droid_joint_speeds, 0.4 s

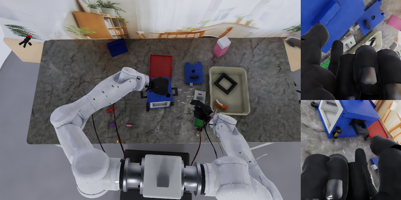R joints -109 -48 81 -117 82 35 -30, 395 -172 136, 78 63 5, -3 -5 100, 18, tips -7 -130 209, 0 -149 196, -25 -123 111, 3 -113 108, 6 -116 93. L joints 33 -52 -17 -90 88 -42 16, 442 3 171, 1 -1 -100, 8 -100 1, 17, tips 20 141 194, 29 163 184, -4 137 98, 19 125 96, 23 129 78. Camera -14 32 1277, 34 2 -94, 4 -100 0

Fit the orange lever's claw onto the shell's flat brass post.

[0.09, 0.35, -0.13, 0.15, -0.54, -0.10, 0.46, 0.79, 0.000, 0.000, 0.000, 0.000, 0.000, 0.000, 0.000, 0.000, 0.000, 0.000, 0.000, 0.000, 0.000, 0.000, 0.000, -0.03, 0.02, 0.04, -0.01, -0.02, 0.02, 0.00, 0.78, 0.000, 0.000, 0.000, 0.000, 0.000, 0.000, 0.000, 0.000, 0.000, 0.000, 0.000, 0.000, 0.000, 0.000, 0.000]
